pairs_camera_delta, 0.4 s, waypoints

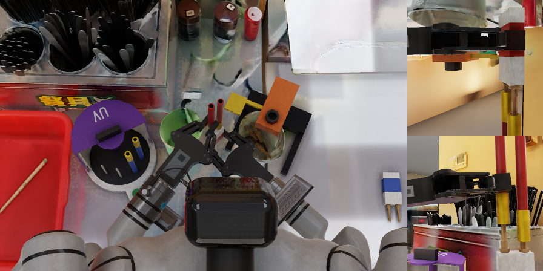R 29 12 1110, -72 -65 23, 69 -68 23, 37. L 12 -22 997, 61 -78 14, -79 -58 19, 11. Camera 1220, 0 -33 -95

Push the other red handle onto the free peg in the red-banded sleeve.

R: position x=+0 y=+0 z=+0 rotation rx=+0.0 ry=+0.1 rz=+0.0 grip=-37 | L: position x=+0 y=+3 z=+9 rotation rx=+0.1 ry=+0.1 rz=+0.1 grip=-11
